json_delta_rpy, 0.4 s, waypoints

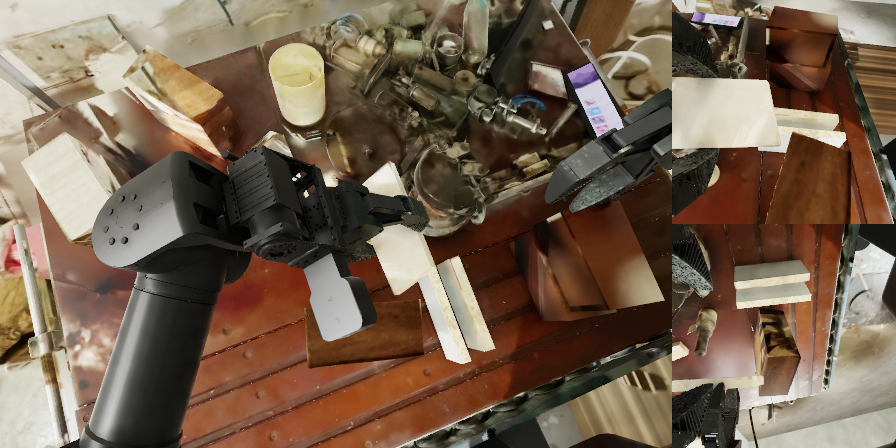R 341 -54 308, -17 70 -69, 18 71 68, 91. L 385 120 242, -19 -56 -80, -4 82 -57, 69. Camera 311 242 765, 23 -9 -97, -36 -93 0

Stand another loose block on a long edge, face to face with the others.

{"right": {"position": {"x": 9.9, "y": 24.5, "z": 3.2}, "rotation": {"roll": 3.4, "pitch": 1.8, "yaw": -7.0}, "grip": 0.58}, "left": {"position": {"x": -71.2, "y": -63.7, "z": 19.5}, "rotation": {"roll": -7.3, "pitch": 2.2, "yaw": -10.1}, "grip": 0.29}}
